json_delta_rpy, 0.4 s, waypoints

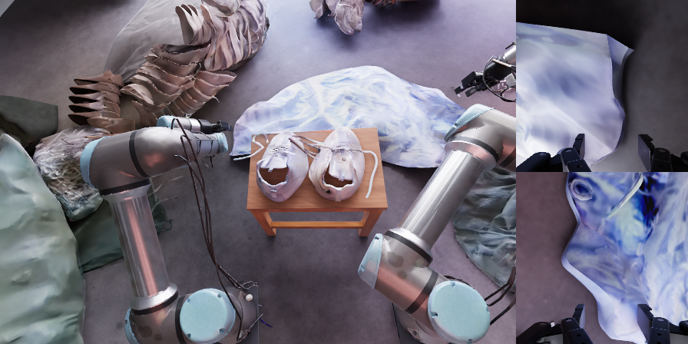R 773 -615 90, 2 55 -83, -12 83 55, 61. L 736 350 79, 37 -49 -79, 7 86 -51, 60. Camera 2 3 1145, 43 17 -89, -1 -98 -19

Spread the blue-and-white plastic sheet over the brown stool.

{"right": {"position": {"x": -8.3, "y": 15.1, "z": -51.2}, "rotation": {"roll": -0.1, "pitch": -0.2, "yaw": 0.0}, "grip": 0.68}, "left": {"position": {"x": 20.0, "y": -29.1, "z": -46.9}, "rotation": {"roll": 0.5, "pitch": 0.5, "yaw": 0.0}}}
